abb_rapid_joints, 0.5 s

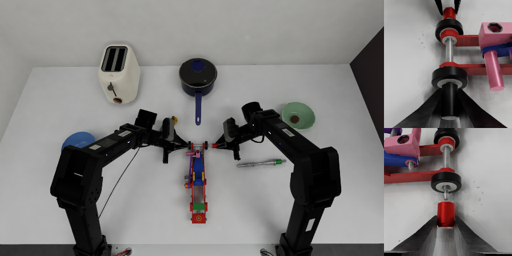R joints 12 117 83 -48 -45 -71, 370 -98 19, -9 72 -69, 99 -1 -14, 17. L joints -18 118 72 -17 52 60, 370 37 20, 0 -84 -55, -100 0 0, 14. Camera 56 -1 805, 44 1 -90, 0 -100 -1
T_ROB_R: MoveAbsJ [11.7,116.6,83.2,-47.9,-44.9,-71.4], vmax, fine, tool0;
T_ROB_R: g_MoveTo 17.2;
T_ROB_L: MoveAbsJ [-18.3,118.2,71.8,-16.9,52.4,59.5], vmax, fine, tool0;
T_ROB_L: g_MoveTo 13.7;

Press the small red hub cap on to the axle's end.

T_ROB_R: MoveAbsJ [12.7,116.9,83.7,-47.2,-45.4,-69.8], vmax, fine, tool0;
T_ROB_R: g_MoveTo 0.0;
T_ROB_L: g_MoveTo 0.0;
